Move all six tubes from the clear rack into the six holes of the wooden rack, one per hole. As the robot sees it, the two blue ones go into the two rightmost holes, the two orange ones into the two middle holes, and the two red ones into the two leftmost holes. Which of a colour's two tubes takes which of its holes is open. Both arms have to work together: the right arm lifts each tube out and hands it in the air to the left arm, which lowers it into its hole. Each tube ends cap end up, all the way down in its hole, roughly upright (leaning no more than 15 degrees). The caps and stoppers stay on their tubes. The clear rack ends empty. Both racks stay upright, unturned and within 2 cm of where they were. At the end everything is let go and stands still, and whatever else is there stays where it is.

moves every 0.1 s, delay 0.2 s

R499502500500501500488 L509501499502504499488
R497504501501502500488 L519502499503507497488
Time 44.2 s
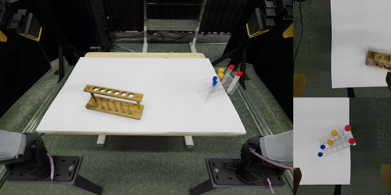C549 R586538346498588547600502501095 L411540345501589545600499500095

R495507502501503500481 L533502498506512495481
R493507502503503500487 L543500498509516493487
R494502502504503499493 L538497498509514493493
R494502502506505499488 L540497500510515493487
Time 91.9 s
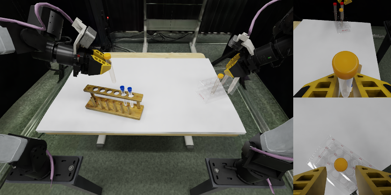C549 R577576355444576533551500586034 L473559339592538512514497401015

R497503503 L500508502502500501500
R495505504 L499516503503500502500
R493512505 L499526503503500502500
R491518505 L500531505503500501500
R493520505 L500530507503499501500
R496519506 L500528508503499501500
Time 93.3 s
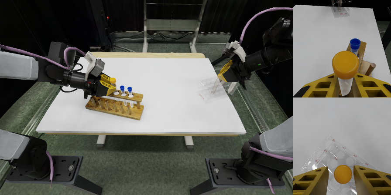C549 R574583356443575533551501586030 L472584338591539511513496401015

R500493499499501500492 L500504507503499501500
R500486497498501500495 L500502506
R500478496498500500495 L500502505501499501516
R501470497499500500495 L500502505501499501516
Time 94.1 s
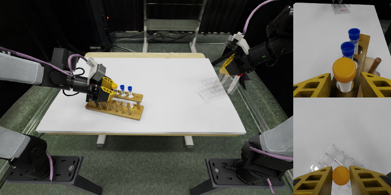C549 R574575357443575532551502586020 L472587338591539511514497401037

R500475493 L525464507
R499475494 L531469507
R499475495 L532473509498497501500
R499473495499501499500 L536472512499496501500
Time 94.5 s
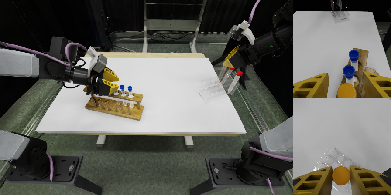C549 R574568357443575532551503586020 L476578339592538510511499401039

R499478495 L528475514500495501500
R485473493 L538470518501494501494
R471467492 L549466520501494501494
R463464491 L554466520501495500500
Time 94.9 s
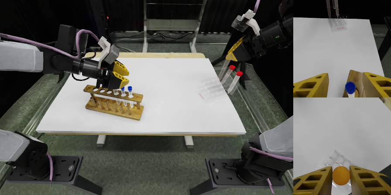C549 R573561357443575532551502586020 L487571339592538508509498400039

R465462490501503499500 L549468520501494500500
R470465489501505498500 L541474520500493500500
R480473491500505498500 L530481518500493501500
R480474493501504498500 L531481516500494501500
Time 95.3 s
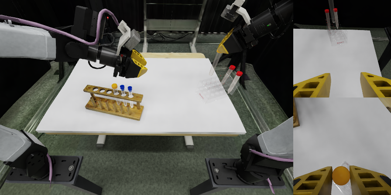C549 R561553355441576529549505587020 L502561341592538507508498400035

R479474494501504498500 L534480514500495501500
R474471493502503498500 L540477514500496501500
R479473493503503498500 L532481513500496501500
R482473493503504498500 L530482512499495501500
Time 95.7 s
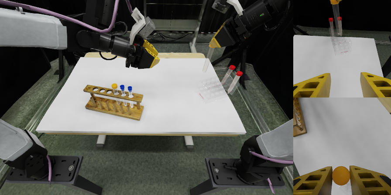C549 R552547354442576528549506587020 L512555344592538509510499400035

R485475494503504498500 L527485512499495501500
R485475495503503498500 L528484511499495501500
R487477495503503499500 L525486510500496501500
R491482496503503498500 L520489509500496501500
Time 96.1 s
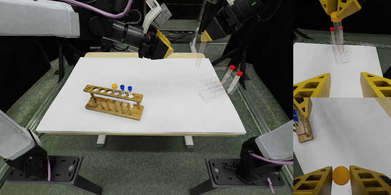C549 R543542353442577528549505587020 L522548346592537509510499401035

R488482497503502498500 L521485509500496501500
R484479497504500499500 L523482509499496501500
R489482499504500499500 L519485508500496501500
R497490501503501499500 L511492506500496501500
